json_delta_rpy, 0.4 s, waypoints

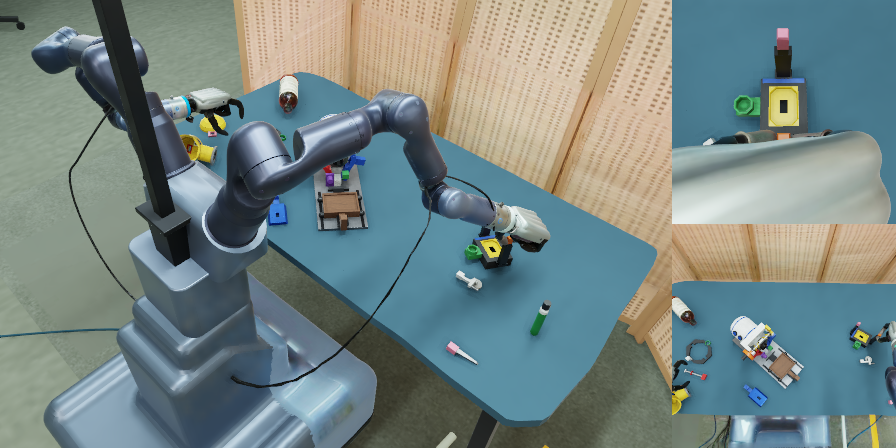R 522 -431 103, 27 42 -87, 84 -54 0, 12, tips -9 95 112, -27 107 144, -30 77 98, -43 78 81, -58 81 72. L 338 375 126, 37 -44 -82, 93 13 35, 62, tips -1 82 130, 14 130 150, 17 78 90, 32 83 76, 51 85 69. Camera -399 -758 994, 52 50 -69, 70 -71 1

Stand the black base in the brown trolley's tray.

{"right": {"position": {"x": -0.7, "y": 2.6, "z": 21.9}, "rotation": {"roll": 0.0, "pitch": -0.2, "yaw": 0.7}, "grip": 0.00, "ring": {"ring_x": -0.1, "ring_y": 0.0, "ring_z": 0.2}}, "left": {"position": {"x": 0.4, "y": 0.7, "z": 0.6}, "rotation": {"roll": -0.1, "pitch": -0.1, "yaw": 0.2}, "grip": 0.63, "thumb": {"thumb_x": 0.0, "thumb_y": -0.2, "thumb_z": 0.2}, "index": {"index_x": -0.1, "index_y": 0.7, "index_z": 0.0}}}
